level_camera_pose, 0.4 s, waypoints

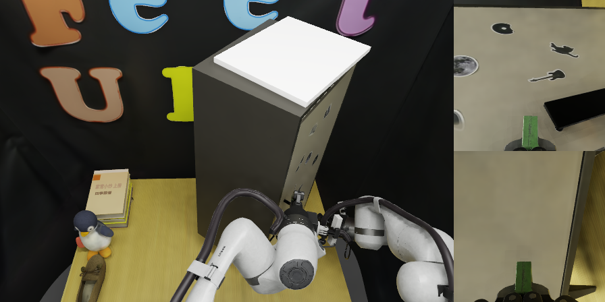R 379 1184 749, -80 46 39, 40 89 -23, 0. L 239 796 587, 21 44 87, -7 90 -44, 0. Camera 1418, 3 71 70, 100 -4 0
R595796437420546539540589477000 L560699397521544587493590456000

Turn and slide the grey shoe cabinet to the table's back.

R596797440419544539540590481000 L558698402504542591498591458000
